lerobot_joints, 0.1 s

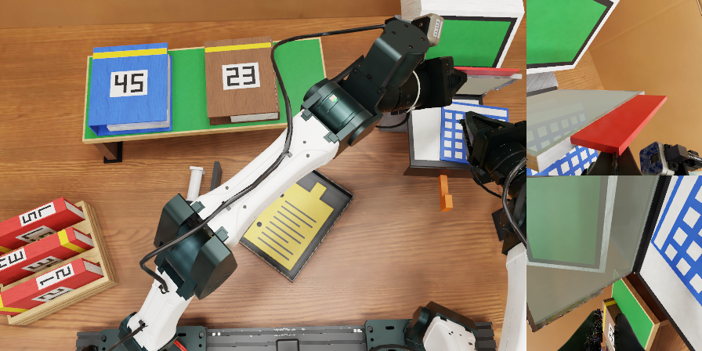R joints -26 60 48 -20 -35 68, 328 -307 274, 88 20 -43, -41 -13 -90, 10. L joints -49 126 125 -21 20 -52, 370 -270 336, 31 -89 -34, -38 -45 81, 0. Camera 16 22 931, 34 1 -94, -3 -100 -2
{"right_j1.pos": -26.3, "right_j2.pos": 59.9, "right_j3.pos": 47.9, "right_j4.pos": -20.0, "right_j5.pos": -35.3, "right_j6.pos": 68.1, "right_grip.pos": 10, "left_j1.pos": -49.4, "left_j2.pos": 125.8, "left_j3.pos": 124.8, "left_j4.pos": -20.8, "left_j5.pos": 20.3, "left_j6.pos": -51.9, "left_grip.pos": 0}

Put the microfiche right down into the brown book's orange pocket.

{"right_j1.pos": -46.2, "right_j2.pos": 67.2, "right_j3.pos": 42.7, "right_j4.pos": -12.7, "right_j5.pos": -57.5, "right_j6.pos": 61.3, "right_grip.pos": 27, "left_j1.pos": -49.4, "left_j2.pos": 125.8, "left_j3.pos": 124.8, "left_j4.pos": -20.8, "left_j5.pos": 20.3, "left_j6.pos": -51.9, "left_grip.pos": 0}
